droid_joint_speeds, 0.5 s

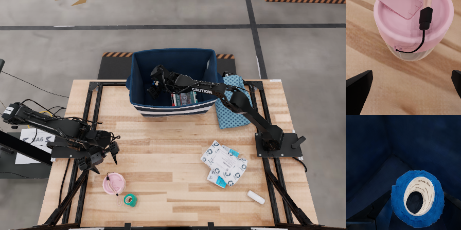R joints -26 146 124 -25 14 14, 325 102 66, 51 48 -71, 69 -72 0, 45. L joints -16 36 20 -43 26 38, -119 315 82, -55 -32 -77, -49 87 -2, 79. Camera -303 13 1024, 42 0 -91, 0 -100 -1

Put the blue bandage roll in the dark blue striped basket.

[0.00, 0.00, 0.00, 0.00, 0.00, 0.00, 0.15, -0.28, 0.24, -0.16, 0.51, -0.15, -0.27, 0.00]
